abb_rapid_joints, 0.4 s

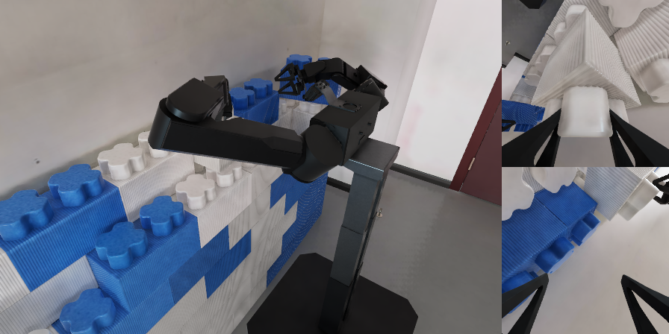R joints -43 70 12 -141 33 54 -17, 347 -217 1172, 73 60 -33, -19 64 75, 99. L joints -52 -128 68 124 -64 -23 53, 386 137 1157, 37 -37 -85, 71 71 0, 55. Camera -274 885 1640, 47 -68 -56, -82 -57 0
T_ROB_R: MoveAbsJ [-43.3,70.3,12.3,-140.9,32.6,53.8,-17.3], vmax, fine, tool0;
T_ROB_R: g_MoveTo 98.8;
T_ROB_L: MoveAbsJ [-51.5,-128.3,68.0,123.7,-63.7,-22.8,53.5], vmax, fine, tool0;
T_ROB_L: g_MoveTo 55.0;

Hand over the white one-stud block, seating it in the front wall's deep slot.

T_ROB_R: MoveAbsJ [-55.4,68.8,25.1,-136.3,52.9,40.3,-42.8], vmax, fine, tool0;
T_ROB_R: g_MoveTo 91.2;
T_ROB_L: MoveAbsJ [-49.9,-126.6,69.4,130.5,-62.2,-21.6,53.6], vmax, fine, tool0;
T_ROB_L: g_MoveTo 39.7;
